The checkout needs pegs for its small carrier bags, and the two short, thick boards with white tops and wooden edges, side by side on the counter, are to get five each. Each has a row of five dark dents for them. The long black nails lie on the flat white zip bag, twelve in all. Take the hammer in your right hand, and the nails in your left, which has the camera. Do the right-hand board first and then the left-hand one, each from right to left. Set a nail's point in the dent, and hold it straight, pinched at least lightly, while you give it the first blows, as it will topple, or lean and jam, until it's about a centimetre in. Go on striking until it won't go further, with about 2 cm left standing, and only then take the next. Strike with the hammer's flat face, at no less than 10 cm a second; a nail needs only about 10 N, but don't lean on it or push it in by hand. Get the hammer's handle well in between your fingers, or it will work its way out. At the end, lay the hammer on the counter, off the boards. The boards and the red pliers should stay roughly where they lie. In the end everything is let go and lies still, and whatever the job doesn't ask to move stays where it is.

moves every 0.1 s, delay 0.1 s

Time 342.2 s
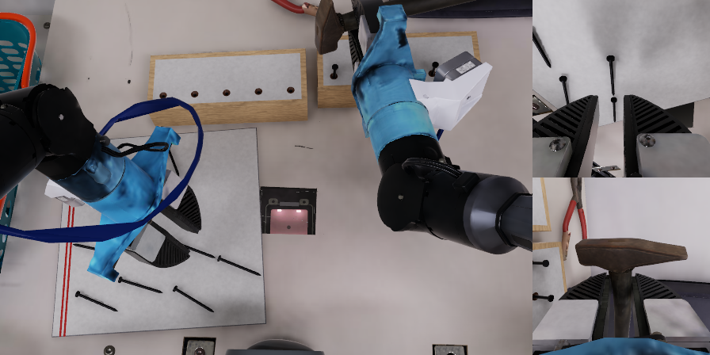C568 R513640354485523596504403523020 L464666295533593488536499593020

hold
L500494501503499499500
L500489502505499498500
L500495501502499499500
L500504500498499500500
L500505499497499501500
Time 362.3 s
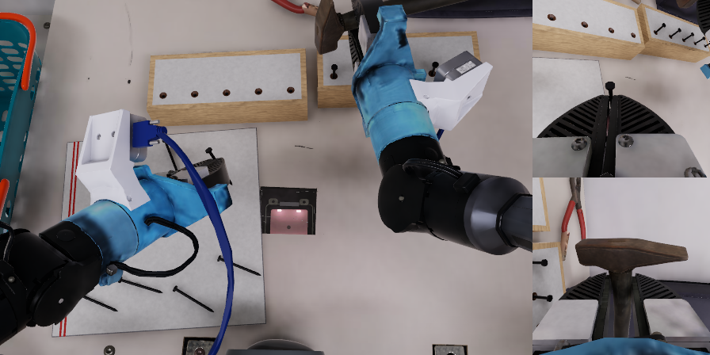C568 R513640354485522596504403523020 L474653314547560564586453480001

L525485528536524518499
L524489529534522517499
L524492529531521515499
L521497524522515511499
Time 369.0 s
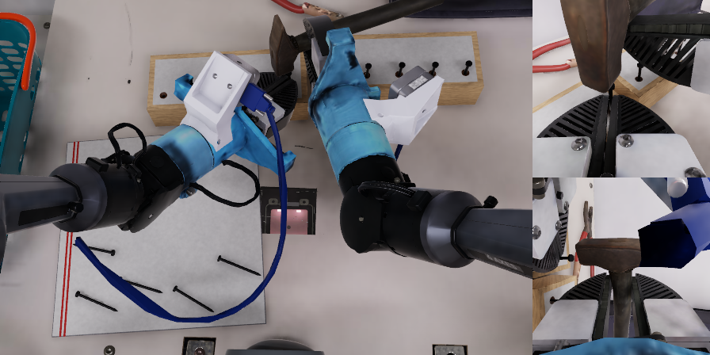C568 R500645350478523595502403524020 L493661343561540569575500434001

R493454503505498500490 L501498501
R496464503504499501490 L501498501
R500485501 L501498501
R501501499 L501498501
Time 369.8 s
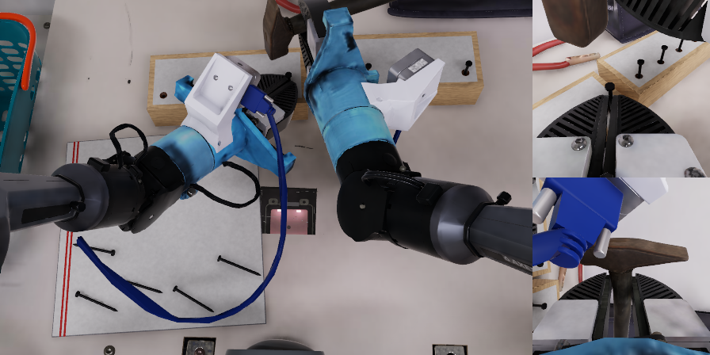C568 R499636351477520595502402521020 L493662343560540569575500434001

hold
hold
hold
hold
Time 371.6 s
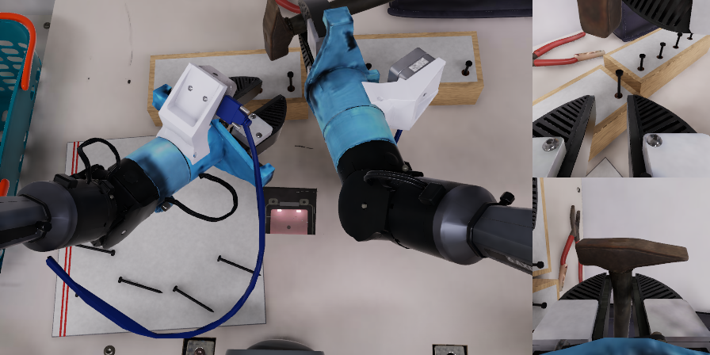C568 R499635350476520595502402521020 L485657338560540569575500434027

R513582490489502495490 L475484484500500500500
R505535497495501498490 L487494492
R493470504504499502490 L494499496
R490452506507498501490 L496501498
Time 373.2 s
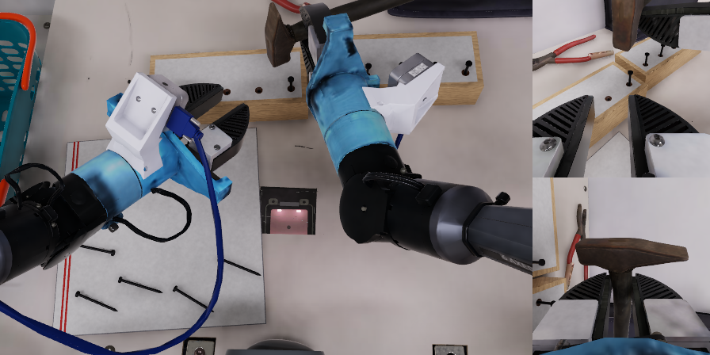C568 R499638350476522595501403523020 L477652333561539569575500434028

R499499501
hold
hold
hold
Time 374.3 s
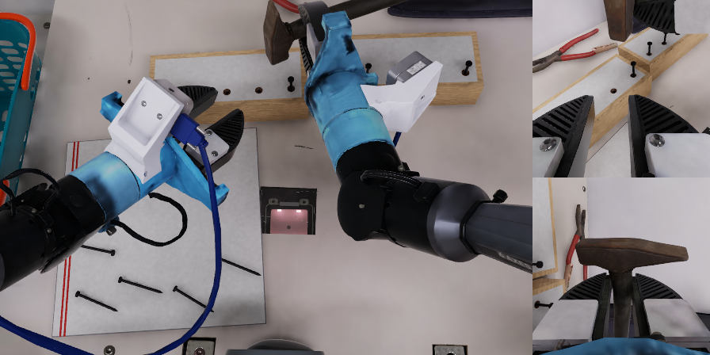C568 R499638351476522595501403523020 L474652331555545570573515433028

R513582490489503496490 L473497478508506536500
R506535495495501498490 L466502471505505536500
R496470501504499502490 L461506466503505535500
R493457502506497500490 L456512461500506535500
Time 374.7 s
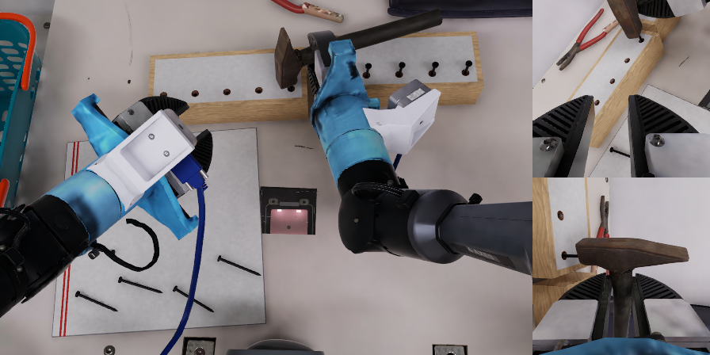C568 R501650350479527594501404528020 L465649324540556573557547432028

R495465502506499501490 L453515458498507535500
R499484500503500501490 L454518457493509534500
R501498499 L456520457489509533500
R502500498 L462521461484510532495
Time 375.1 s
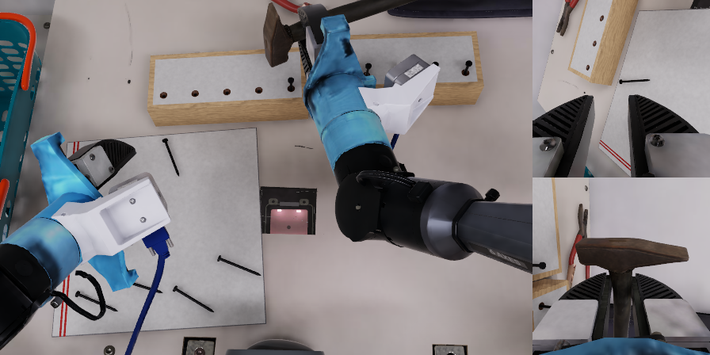C568 R499640351477522595501403523020 L449653311521569570530564429028

R501500498 L467520466480510531495
L474516474477510528500
L481513479475509526500
L487514484472509525500
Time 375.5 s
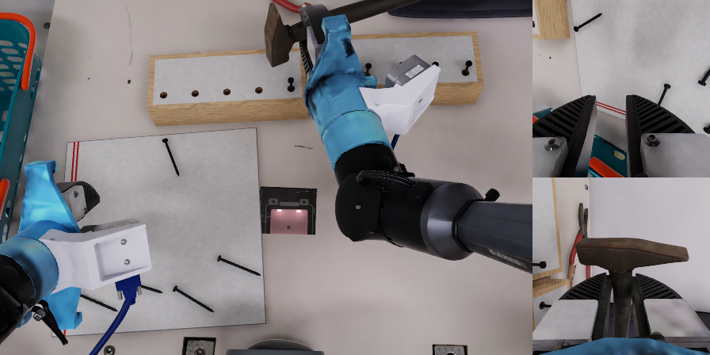C568 R499640351477522595502403523020 L438658302503583556505556417024

L490515487470509524500
L494513490471508521500
L496512492472508519500
L498509494478506514500
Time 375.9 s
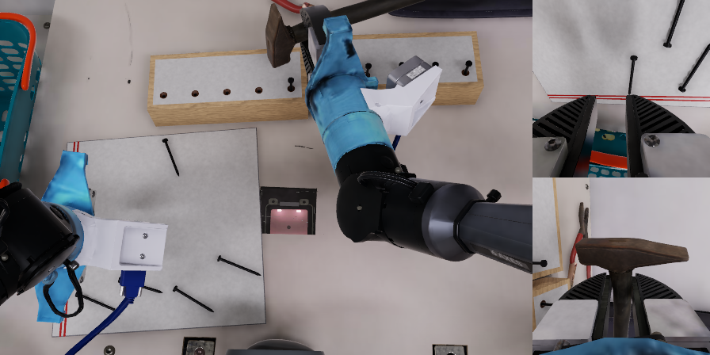C568 R499640351477522595502403523020 L434663298479594526484523404024

L499507495484504510500
L499504496490502506500
L499502497494502504500
L500501497496502502500
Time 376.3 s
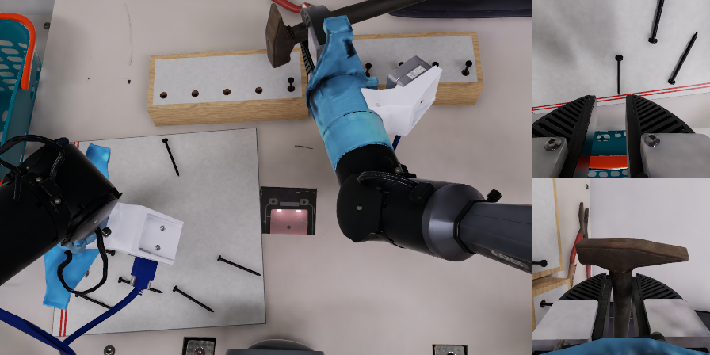C568 R499640351477522595502403523020 L433665298470595513479507402024

L501501497497501501500
L501502498497501501500
L501501498497501501500
L501501498
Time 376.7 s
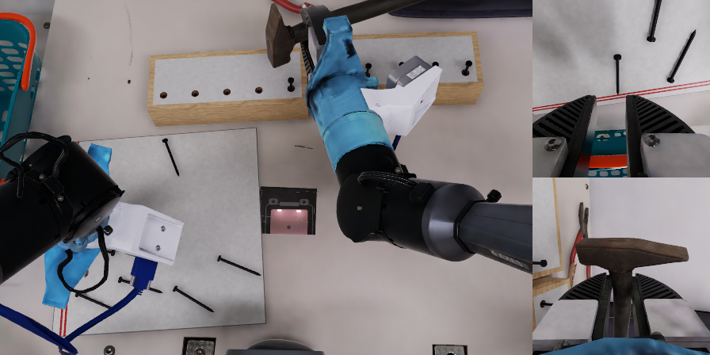C568 R499640351477522595502403523020 L433665297470595512479505402024

hold
hold
hold
hold
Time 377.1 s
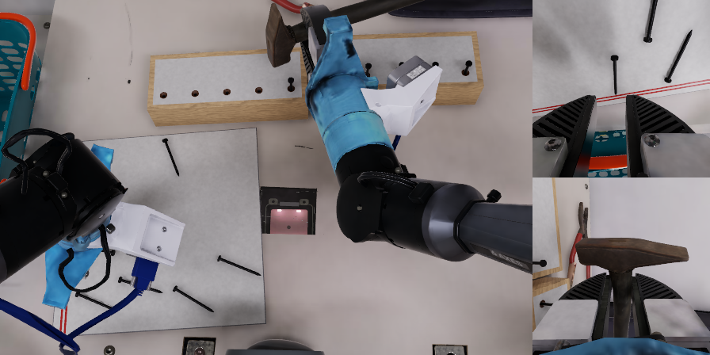C568 R499640351477522595502403523020 L433665297469595510478503402024

hold
L500507500500500501495
L500515500499500501495
L500522500499500501493
L500527500499500501495
L499524500499499501494
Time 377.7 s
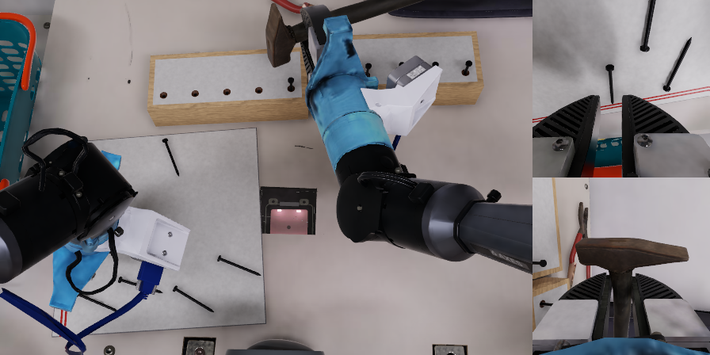C568 R499640351477522595502403523020 L434669296468594508477500403016

L499519501
L499513501
L498509502
L498505501
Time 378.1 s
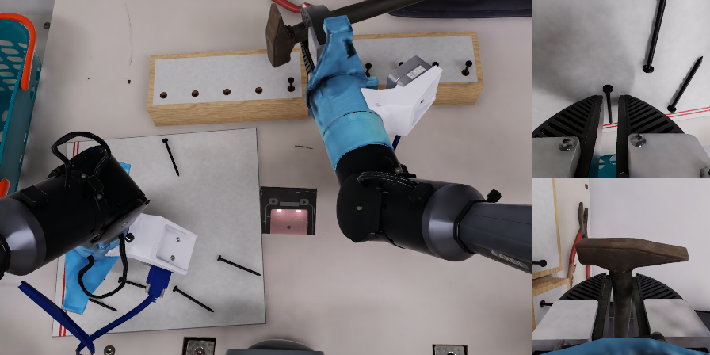C568 R499640351477522595502403523020 L434675296467594506478499402012

L498504501
L497504500
L497504500
L498504500
L498504499500500501488
L498504499500500501488
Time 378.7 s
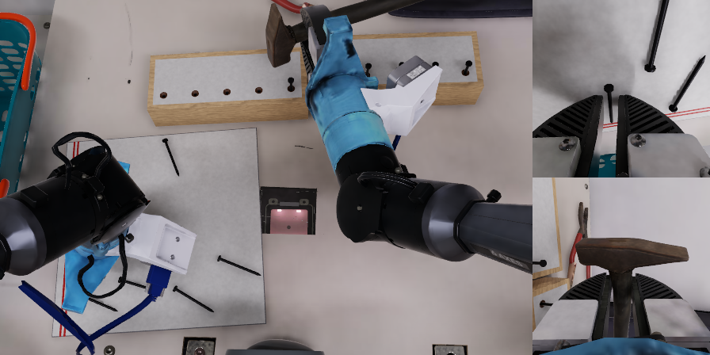C568 R499640351477522595502403523020 L434675297467594507478500403007

L498504497
L498504496
L498504496
L498504496
L498504496
L498504496
L499497497503499498499
L500489498508499494499
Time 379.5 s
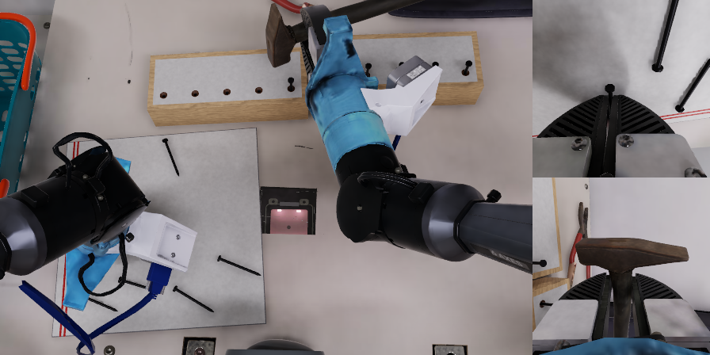C568 R499640351477522595502403523020 L434675298467594509477501403001

L502481504518498488499
L505474512526496483499
L508473520532494479499
L510472526534492477499
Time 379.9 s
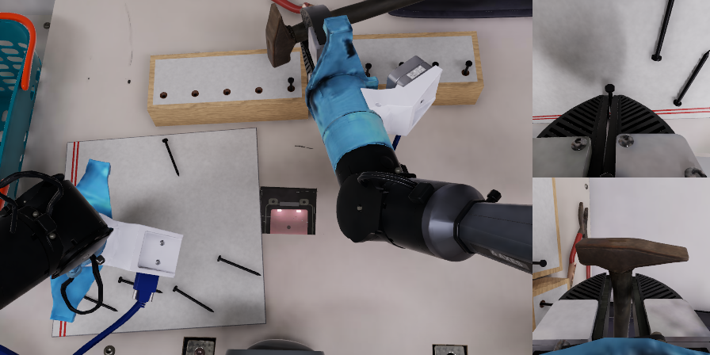C568 R499640351477522595502403523020 L434669298479595525481521404001

L512472531533490476499
L514471535532489474499
L518471539530489472499
L522470542528489470499
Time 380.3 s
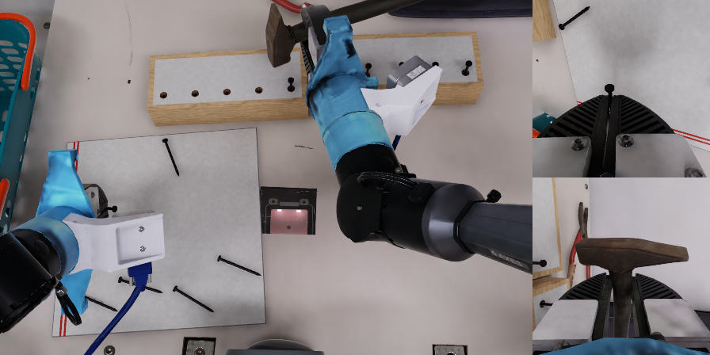C568 R499640351477522595502403523020 L438662307499584555501555416001

L526471543523490467499
L530472543520491465499
L533475540514493462499
L535480536509494460499
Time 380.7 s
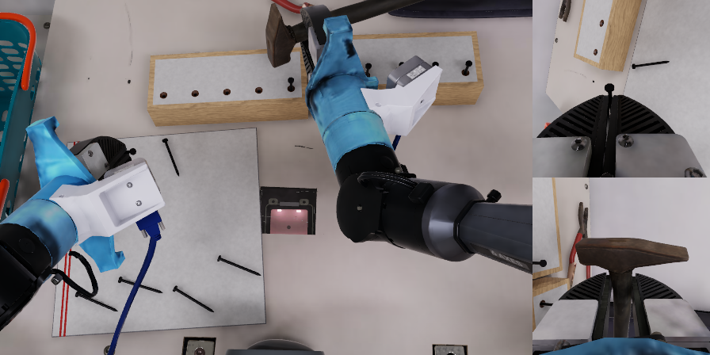C568 R499640351477522595502403523020 L446654320518565574532567433001

L535484531504497459499
L535487526500500459499
L536489519495503458499
L535488517493504458499
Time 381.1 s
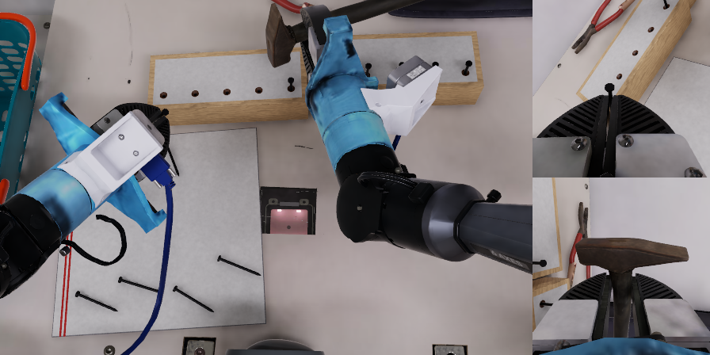C568 R499640351477522595502403523020 L457653330540553575560547435001

L531490513490504462499
L528493510489505465499
L521497508491504475499
L516499508493504484499
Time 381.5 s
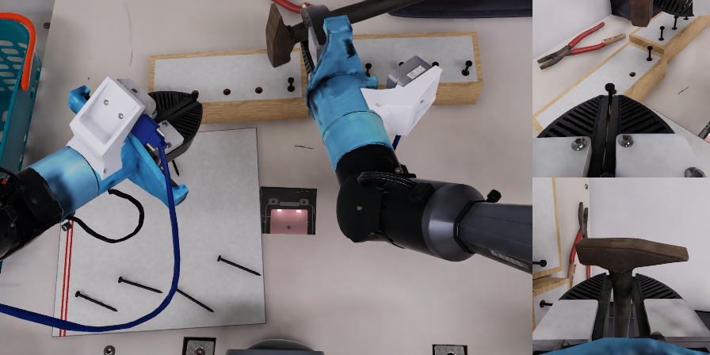C568 R499640351477522595502403523020 L467654333561544566570510429001

L509497506497502492499
L505494505500501495499
L502492503502501497499
L502491503502501497499
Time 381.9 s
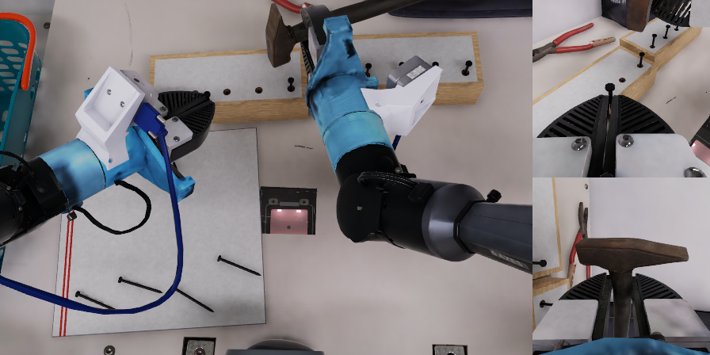C568 R499640351477522595502403523020 L469655334566542562569500427001

L501491503502500498499
L501492503502500498499
L501493502
L500494502
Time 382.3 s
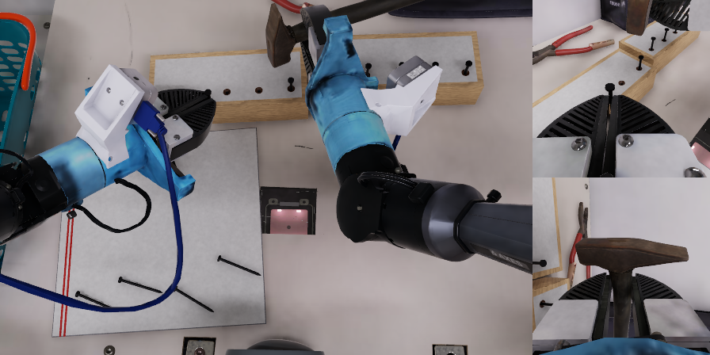C568 R499640351477522595502403523020 L470655334567541562568500427001

L500496501
L500497501
hold
hold
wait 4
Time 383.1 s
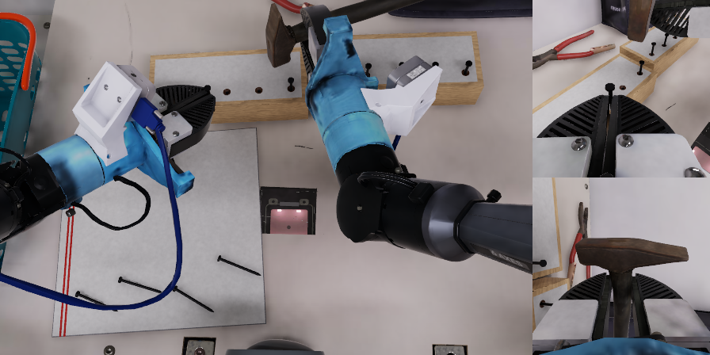C568 R499640351477522595502403523020 L470653335567540563568500427001

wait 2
R500496500 L505501504
R500493500501500499490 L511501508
R497487500 L521503515
R494483500502499498490 L528507520
R486481499503499498490 L527511520
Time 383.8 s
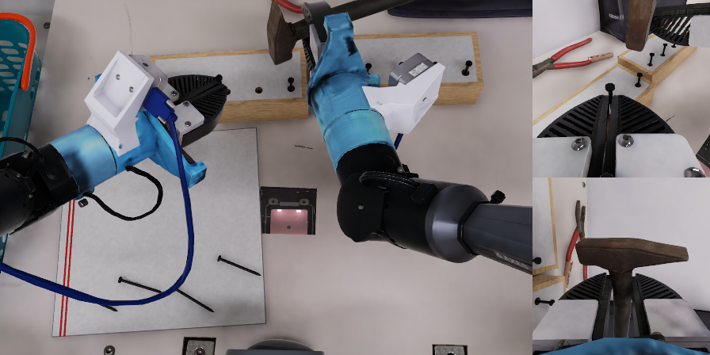C568 R500638351478521595501402522020 L475652338568538563568500427001

R480481498503499498490 L523514518
R475486496503499498490 L514515511
R473490496503499498490 L508515507
R477496498502500498490 L503513503
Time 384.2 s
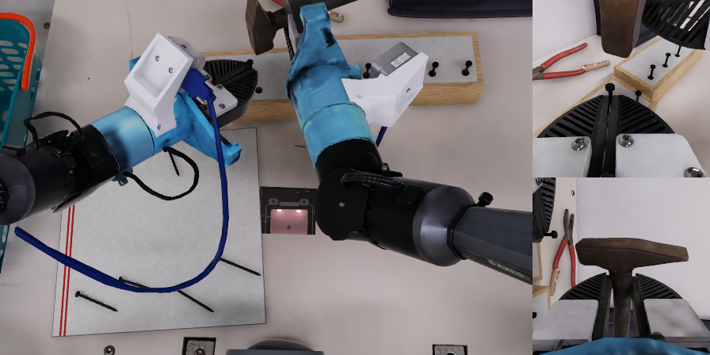C568 R494632350478518596499402518020 L482654343567539563568499427001

R481501499501500498490 L502511501500500501499
R489503501 L502509500
R494502501 L502507499
R496502502 L502506498
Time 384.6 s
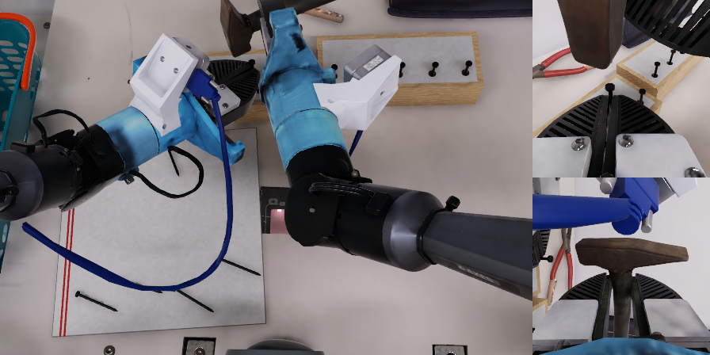C568 R488631349478517596497401517020 L482655344567539564569500428001

R497501502 L502506497
R497501502 L502506497
R496501502 L502505498
R497501501 L501504498
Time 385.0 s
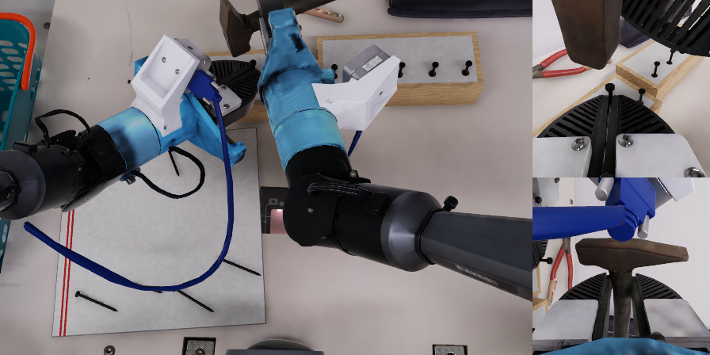C568 R488631349478517596497401516020 L483656344567539564569500427001

R498501501 L500503498
L500502499
hold
hold
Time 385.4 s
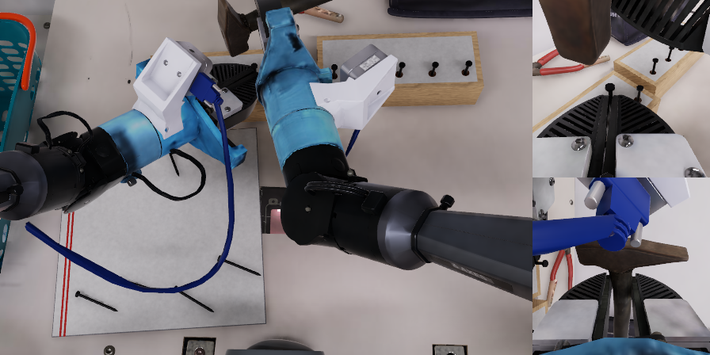C568 R488631350478517596497401516020 L483657344567539563569500427001

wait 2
R501501501499499501490 L500502499
R502501501498500503490 L501504499
R502501501498500503490 L500504499
R501501500498500503490 L500504499
hold
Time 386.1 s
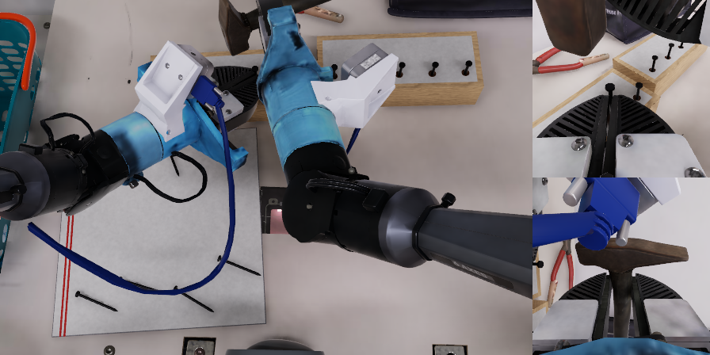C568 R488632350478517596498401517020 L483658343567539563569500427001

L500502500
R510545495493501499490
R518590491486503496490
R509538496494501498490
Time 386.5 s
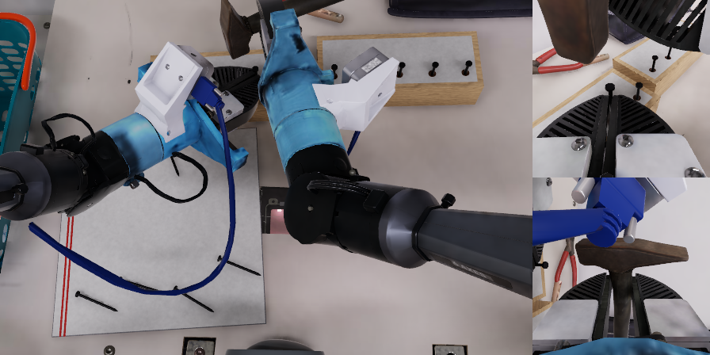C568 R489637349478519596499402520020 L483658343567539563569500427001

R496466503504499502490
R494453504506499500490 L500498501
R497462503506500501490 L500498500
R509528497496502498490 L500500501
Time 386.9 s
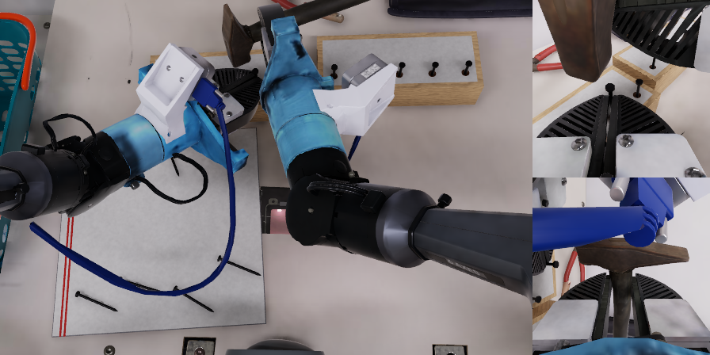C568 R488635350477519595499402519020 L483659343567540563569500427001

R519589491487504495490 L500502501
R509540495494502498490
R496467501504499502490
R493452503506498500490 L501498501
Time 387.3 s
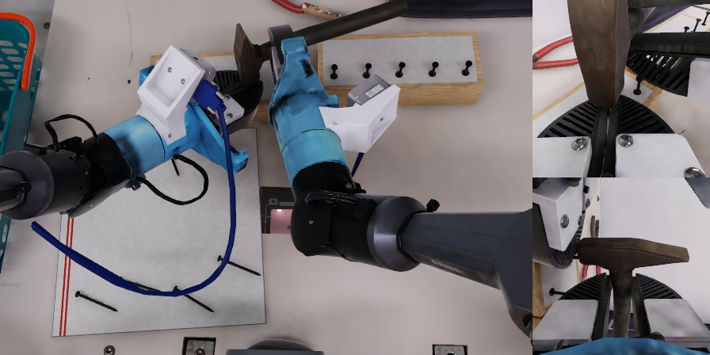C568 R490645349479524595499403524020 L483660343567540563568500427001

R496462502505499501490 L500498501
R509528496496502498490 L500500501
R519590491487504494490 L501502501
R509541496494502497490 L501502500
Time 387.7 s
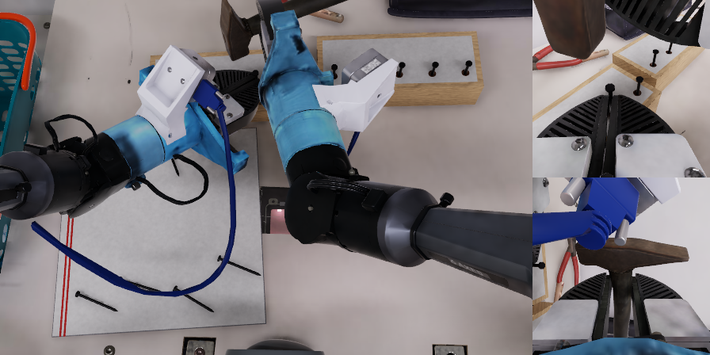C568 R489638350478520595499402520020 L483660343567540563569500427001

R496467502504499502490
R493451503506498500490 L501497501
R496461502505499501490 L501498501
R509528496496502498490 L501500501
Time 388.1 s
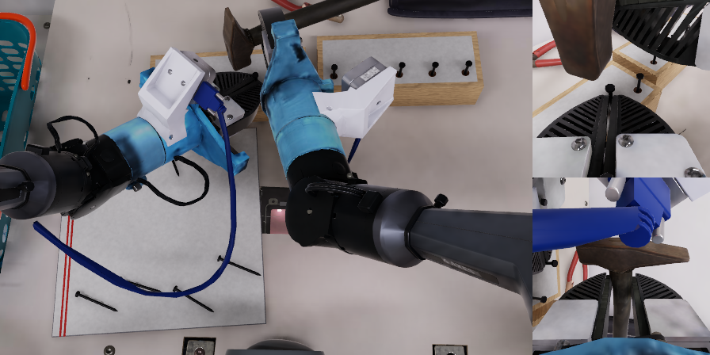C568 R488636350477520595498402520020 L483661343567540563569500427001

R519591491487504494490 L501502501
R509541495493502498490
R496468502503499502490
R493451503506498500490 L501498501
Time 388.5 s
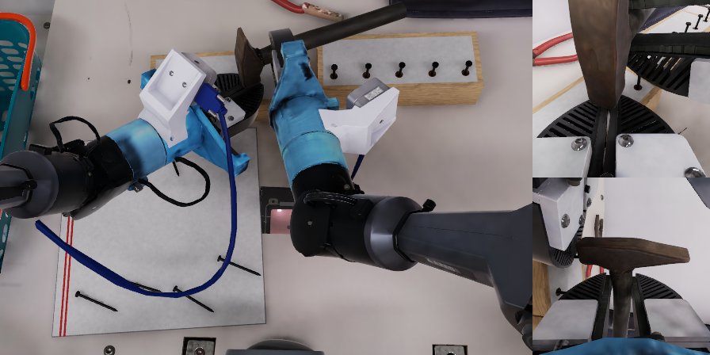C568 R490647349479525595498403525020 L483662343567540563569500427001

R496461503506499501490 L501498501
R501482501503500501490 L500498501
R503499500 L500498501
R503502499 L500498501
